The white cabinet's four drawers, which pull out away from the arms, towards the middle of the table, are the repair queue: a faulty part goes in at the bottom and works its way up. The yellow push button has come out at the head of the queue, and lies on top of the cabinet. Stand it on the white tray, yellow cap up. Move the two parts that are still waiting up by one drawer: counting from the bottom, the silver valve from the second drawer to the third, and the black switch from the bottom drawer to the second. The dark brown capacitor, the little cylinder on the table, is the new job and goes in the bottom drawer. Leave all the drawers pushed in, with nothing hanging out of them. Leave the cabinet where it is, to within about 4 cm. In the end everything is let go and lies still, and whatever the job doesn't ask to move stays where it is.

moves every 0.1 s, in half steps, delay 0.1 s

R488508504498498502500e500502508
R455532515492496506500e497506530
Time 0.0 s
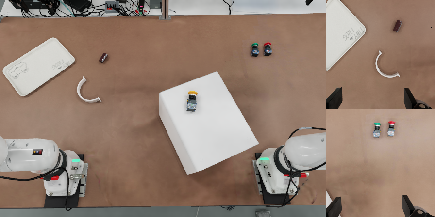C568 R638634410500600500600500501089e634585293 L377637400496600497600504500089e373586284

R403570527484492511500e490512562
R343614537471488517500e481524599
R289656539459484521500e465540635
R335620532467490515500e470536615
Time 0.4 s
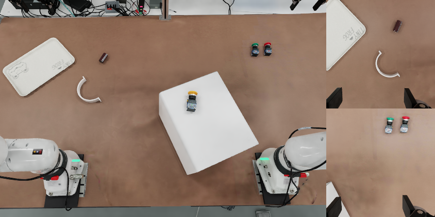C568 R624644412494599492600506506089e632587299 L377637400496600497600504500089e373586284

R311638522461488515500e454554631
R282654499455486515500e435572638
R330610492464490513500e448558604
R303638469458488509500e428580614
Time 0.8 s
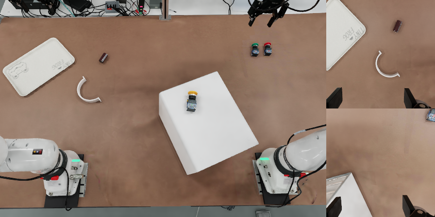C568 R589672412488594468598517512089e625595318 L377637400496600497600504500089e373586284

R280658439450488508500e410600613
R332616446460492507500e429580586
R316638424456490503500e413600585
R315644400452490502500e405614577
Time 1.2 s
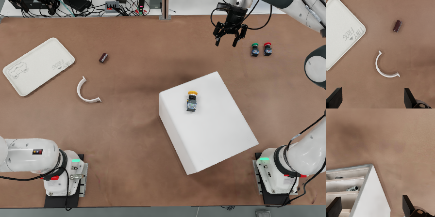C568 R561695402488585448596523514089e613607331 L377637400496600497600504500089e373586284

R312650374448490500500e400624567
R328646368452488496500e400626553
R364622385460490495500e415614539
R411578423472494497500e441586526
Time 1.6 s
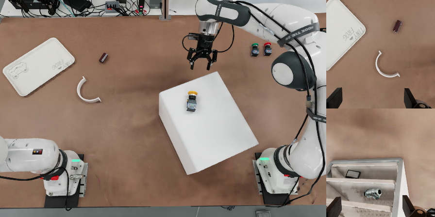C568 R535719380492569428596526515089e600621338 L377637400496600497600504500089e373586284

R453528466484500499500e471550515
R482490499492504500500
R496470514496504502500
R498468514
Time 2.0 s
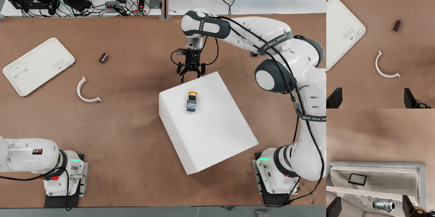C568 R529726375495565424596525515089e594629341 L377637400496600497600504500089e373586284

R496474508
R496482502
R496488500
R498492500
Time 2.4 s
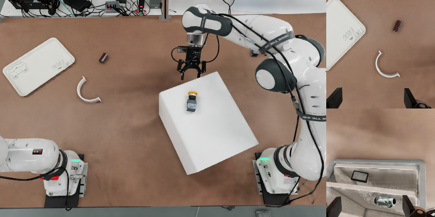C568 R529723376493564424595526514089e595629341 L377637400496600497600504500089e373586284

hold
hold
hold
hold
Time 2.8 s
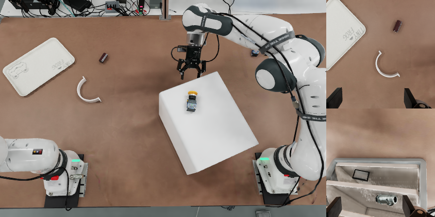C568 R529722376493564424596526513089e595629341 L377637400496600497600504500089e373586285

hold
L502512510e500502506
L509544534500506498500e499504526
L522594571500512496500e498510554
L536654605500520496500e501520586
L554712626500526494500e504532614
L566758630500530494500e512546634
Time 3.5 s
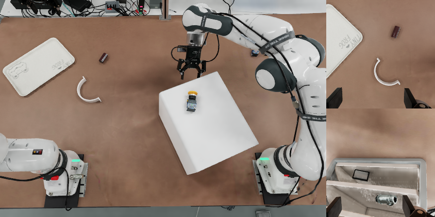C568 R529722376493564424596526513089e595629341 L380654412498600499600502494089e373588294

L551696588498522496500e511538600
L552708574498524496500e517546601
L554716564502526496500e523554599
L558742556504528498500e529564601
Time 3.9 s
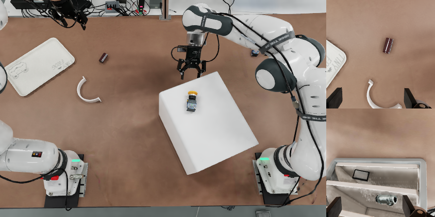C568 R529722376493564424596526513089e595629341 L388686425500600498599500483089e374594310

L561758536502528498500e535572601
L553742518500526500500e537574593
L540694505502522500500e534564573
L524624501502516500500e525544545
